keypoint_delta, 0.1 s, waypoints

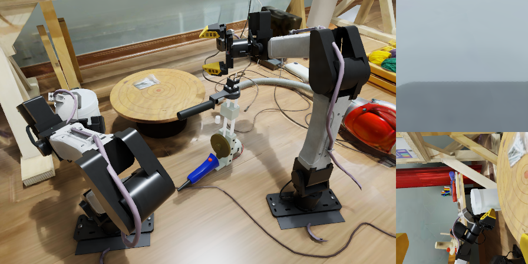R 22 324 741, -100 10 0, 10 99 -2, 93. L -347 464 552, -12 45 88, 99 2 13, 92. Camera 615, 0 67 74, 100 0 0

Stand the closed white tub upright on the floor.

R500499501499497500501506498 L501543497496503495516509501
